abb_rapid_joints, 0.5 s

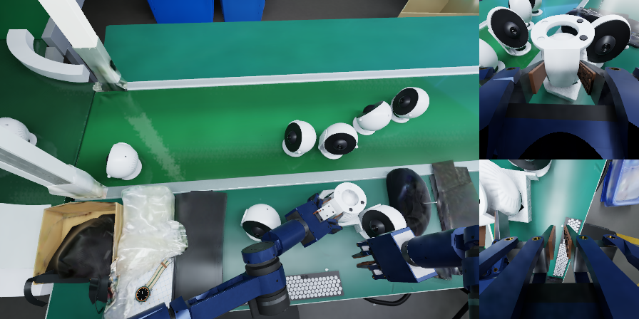R joints -1 32 -114 -82 -73 -36, 367 -294 169, -4 2 -100, -96 -27 3, 13. L joints 10 115 -31 -70 18 -22, 500 -268 119, 35 -70 -63, -89 -46 1, 44. Camera 367 1 780, 40 -2 -92, -3 -100 1
T_ROB_R: MoveAbsJ [-0.8,31.9,-114.4,-82.1,-72.8,-36.5], vmax, fine, tool0;
T_ROB_R: g_MoveTo 13.0;
T_ROB_L: MoveAbsJ [10.2,115.1,-31.4,-69.8,17.8,-21.8], vmax, fine, tool0;
T_ROB_L: g_MoveTo 43.8;

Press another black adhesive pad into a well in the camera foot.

T_ROB_R: MoveAbsJ [-1.3,32.2,-115.6,-83.0,-72.4,-35.1], vmax, fine, tool0;
T_ROB_R: g_MoveTo 14.2;
T_ROB_L: g_MoveTo 38.4;
